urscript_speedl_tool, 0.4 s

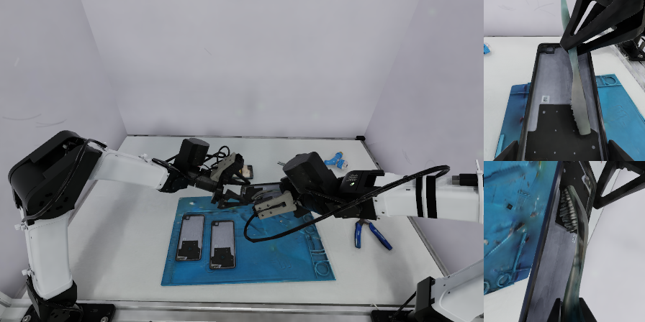R 123 479 442, -26 62 74, -37 -77 51, 15. L 16 517 462, 94 34 -8, -8 -2 -100, 73. Camera 656, 1 65 76, 100 -1 0

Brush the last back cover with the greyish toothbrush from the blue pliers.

speedl(in_tool([0.003, 0.045, 0.068, 0.00, -0.03, 0.03]), a=5) # right
rq_move(255) # right
speedl(in_tool([-0.001, -0.002, 0.002, 0.01, 0.00, 0.00]), a=5) # left
rq_move(85) # left
